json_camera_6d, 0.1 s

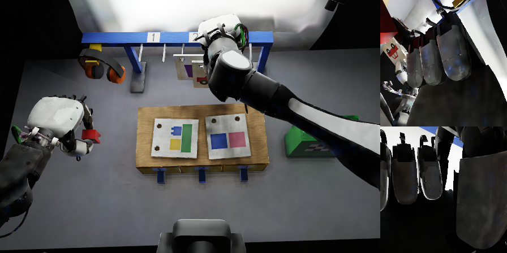R 60 -149 745, -38 32 87, -8 92 -37, 5, tips 40 89 65, 42 58 70, 26 76 4, 40 74 -8, 53 73 -26. L -234 20 705, 68 19 71, -2 -96 27, 20, tips 37 -96 70, 36 -50 71, 20 -73 12, 33 -72 -2, 47 -71 -16. Camera 862, -7 -35 -93
{"right": {"position": [0.060, -0.149, 0.745], "rotation": [0.922, 0.208, 0.327, -0.077, 0.925, -0.373], "gripper": 0.005, "thumb": [0.040, 0.089, 0.065], "index": [0.042, 0.058, 0.070], "middle": [0.026, 0.076, 0.004], "ring": [0.040, 0.074, -0.008], "little": [0.053, 0.073, -0.026]}, "left": {"position": [-0.234, 0.020, 0.705], "rotation": [-0.734, 0.196, 0.650, -0.017, -0.962, 0.271], "gripper": 0.020, "thumb": [0.037, -0.096, 0.070], "index": [0.036, -0.050, 0.071], "middle": [0.020, -0.073, 0.012], "ring": [0.033, -0.072, -0.002], "little": [0.047, -0.071, -0.016]}}

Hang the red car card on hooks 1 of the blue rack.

{"right": {"position": [0.022, -0.149, 0.747], "rotation": [0.925, 0.207, 0.318, -0.079, 0.924, -0.373], "gripper": 0.000, "thumb": [0.040, 0.089, 0.066], "index": [0.042, 0.058, 0.070], "middle": [0.026, 0.076, 0.004], "ring": [0.040, 0.074, -0.008], "little": [0.053, 0.073, -0.026]}, "left": {"position": [-0.235, 0.020, 0.705], "rotation": [-0.736, 0.196, 0.648, -0.018, -0.962, 0.272], "gripper": 0.000, "thumb": [0.037, -0.096, 0.070], "index": [0.036, -0.050, 0.071], "middle": [0.020, -0.073, 0.012], "ring": [0.033, -0.072, -0.002], "little": [0.047, -0.071, -0.016]}}
